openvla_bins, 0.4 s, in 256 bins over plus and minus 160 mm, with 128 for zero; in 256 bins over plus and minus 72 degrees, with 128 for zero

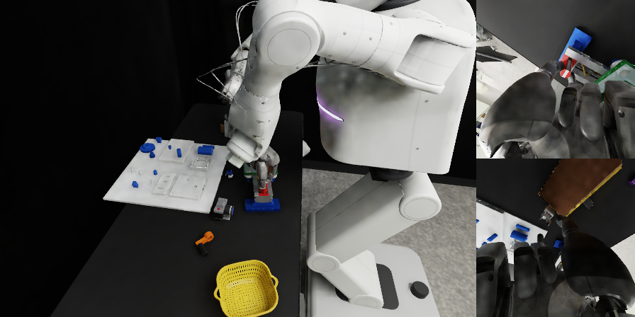R -36 -198 1254, -28 67 69, 44 -55 71, 48, tips -51 -67 200, -48 -124 200, -24 -78 97, -5 -82 91, 16 -87 80. L 83 85 919, -11 87 48, 36 -41 84, 18, tips -43 81 194, -43 107 195, -25 77 99, -5 79 94, 14 83 85. Camera 733, 0 -79 -61

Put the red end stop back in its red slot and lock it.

128 128 128 128 128 128 137 128 128 128 128 128 128 128 128 128 128 128 128 128 128 128 128 128 128 128 97 104 0 128 128 128 128 128 128 128 128 128 128 128 128 128 128 128
